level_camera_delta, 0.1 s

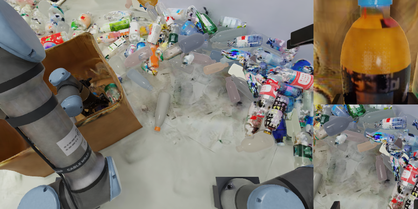R 362 341 298, 0 90 43, 100 0 2, 88. L -283 888 329, 29 95 -10, 84 -20 50, 80. Camera 937, 0 92 38, 100 0 0

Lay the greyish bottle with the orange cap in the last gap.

R500500500500500500501 L500500500
